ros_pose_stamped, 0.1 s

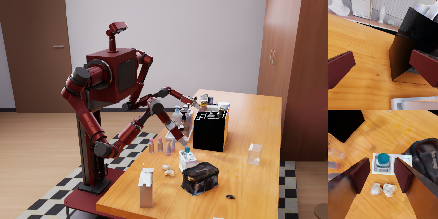R 523 -231 170, 45 34 -82, 61 -80 1, 41. L 472 409 141, 93 -3 -37, 8 -95 29, 92. Camera 944 -1679 903, -32 88 -34, 94 34 0
right_pose: {position: {x: 0.5226, y: -0.2313, z: 0.1696}, orientation: {x: -0.905, y: -0.306, z: -0.282, w: 0.091}}
right_gripper: {position: 0.0410}
left_pose: {position: {x: 0.4716, y: 0.4088, z: 0.1413}, orientation: {x: 0.820, y: 0.118, z: 0.551, w: 0.098}}
left_gripper: {position: 0.0918}

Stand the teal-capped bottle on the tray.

right_pose: {position: {x: 0.5228, y: -0.2314, z: 0.1697}, orientation: {x: -0.905, y: -0.306, z: -0.283, w: 0.091}}
right_gripper: {position: 0.0402}
left_pose: {position: {x: 0.4718, y: 0.4088, z: 0.1413}, orientation: {x: 0.820, y: 0.118, z: 0.551, w: 0.098}}
